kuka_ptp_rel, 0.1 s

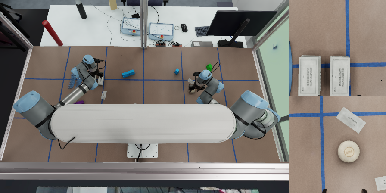R joints 51 -89 115 -83 123 51, 427 -459 140, 0 0 -100, -5 -100 0, 58. L joints -56 -111 -91 -98 -126 -43, 570 422 116, 0 0 -100, -5 -100 0, 59. Camera -160 4 1564, 35 -1 -94, -1 -100 1

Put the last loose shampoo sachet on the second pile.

R: GRIP(57.9)
L: PTP_REL {A1 0.15, A2 1.63, A3 -1.56, A4 -0.17, A5 0.08, A6 -0.17}
L: GRIP(58.2)
